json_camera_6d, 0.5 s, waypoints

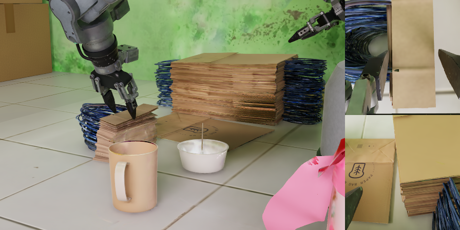R 321 -195 1262, -69 45 56, 54 -20 82, 101. L -107 -6 1062, 18 72 67, 83 25 -50, 53. Camera 341, 0 -97 -23
{"right": {"position": [0.321, -0.195, 1.262], "rotation": [-0.482, -0.870, 0.104, 0.538, -0.200, 0.819], "gripper": 0.101}, "left": {"position": [-0.107, -0.006, 1.062], "rotation": [0.523, -0.651, 0.550, 0.832, 0.250, -0.495], "gripper": 0.053}}

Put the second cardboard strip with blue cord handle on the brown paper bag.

{"right": {"position": [0.321, -0.195, 1.262], "rotation": [-0.482, -0.870, 0.104, 0.538, -0.200, 0.819], "gripper": 0.101}, "left": {"position": [-0.093, -0.033, 1.046], "rotation": [0.523, -0.651, 0.550, 0.832, 0.249, -0.496], "gripper": 0.035}}
